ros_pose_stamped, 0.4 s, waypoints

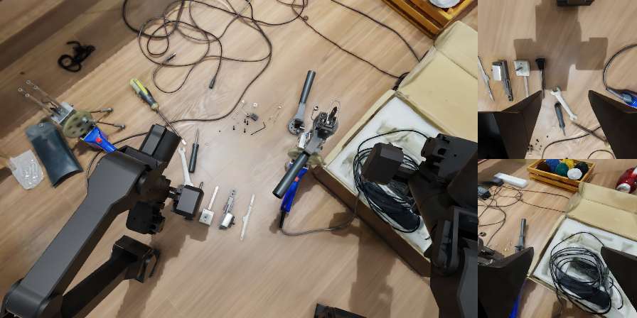R 345 -227 283, 75 0 -66, -1 -100 -1, 86. L 160 212 108, 2 -1 -100, -1 100 -1, 60. Camera 116 24 778, 25 8 -96, 30 -95 0
right_pose: {position: {x: 0.3453, y: -0.2275, z: 0.2834}, orientation: {x: -0.911, y: 0.004, z: -0.412, w: 0.001}}
right_gripper: {position: 0.0860}
left_pose: {position: {x: 0.1596, y: 0.2122, z: 0.1076}, orientation: {x: -0.003, y: 1.000, z: -0.005, w: 0.009}}
left_gripper: {position: 0.0603}

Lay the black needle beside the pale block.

finished: true
